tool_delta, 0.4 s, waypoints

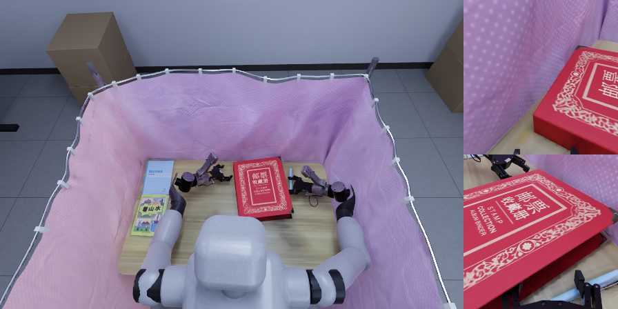R 249 1202 651, -78 46 42, 47 0 88, 71. L -65 1207 732, 70 50 51, 59 1 -81, 71. Camera 1240, -2 82 57, 100 3 0

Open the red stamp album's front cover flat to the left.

R513498500500499500500 L500498489498500500500
